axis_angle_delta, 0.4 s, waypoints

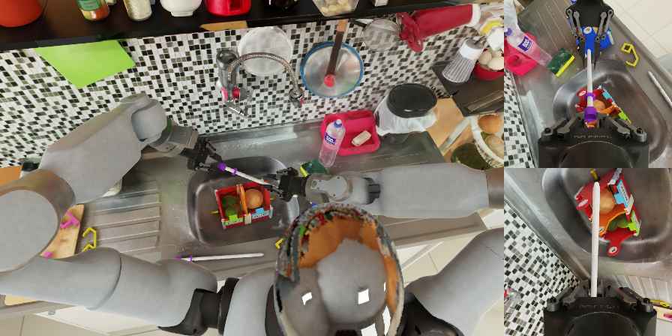R 374 106 320, 38 70 -60, -92 18 -36, 20. L 376 227 375, 24 -47 -85, -91 19 -36, 20. Camera -108 80 1127, 54 7 -84, 12 -99 0

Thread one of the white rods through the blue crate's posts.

right position: -1.1 -9.1 3.5; rotation: 0.13 0.42 -0.90 16.2; gripper: 2.1
left position: -1.8 -0.6 -7.7; rotation: -0.82 0.51 0.26 22.7; gripper: 0.8
